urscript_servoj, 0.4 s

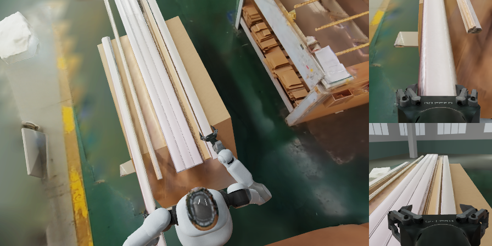R joints -75 55 20 126 39 -35 18, 535 -209 243, 94 17 -31, 18 -98 0, 102. L joints -2 26 136 -130 -50 -25 -35, 106 367 25, 63 4 -78, 6 -100 -1, 78. Camera -1 15 1750, 38 -5 -92, -28 -96 -6
servoj([-1.3062, 0.9641, 0.3562, 2.1958, 0.6748, -0.6027, 0.3086]) # right
rq_move(0) # right
servoj([-0.0409, 0.4609, 2.3750, -2.2624, -0.8717, -0.4433, -0.6046]) # left
rq_move(61) # left

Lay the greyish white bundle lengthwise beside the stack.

servoj([-0.1692, 0.3310, 2.2063, -2.2995, -1.1284, -0.2702, -0.6351]) # left
rq_move(164) # left
